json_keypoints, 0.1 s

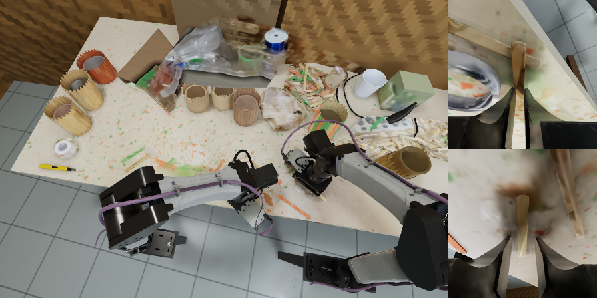R 246 -232 13, 0 -1 -100, 83 -56 0, 29. L 193 59 20, 0 1 -100, -77 63 1, 10. Camera 38 53 747, 39 6 -92, 15 -99 0
{"right": {"points": [246.4, -231.1, 132.6, 225.9, -218.4, 12.5, 266.5, -245.9, 12.7]}, "left": {"points": [193.4, 58.7, 140.0, 181.3, 68.8, 20.1, 204.5, 49.8, 19.9]}}

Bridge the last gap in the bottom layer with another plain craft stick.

{"right": {"points": [246.5, -231.4, 130.3, 225.7, -217.9, 10.3, 267.2, -246.0, 10.4]}, "left": {"points": [193.4, 58.7, 139.8, 185.1, 65.8, 19.8, 200.6, 53.1, 19.7]}}
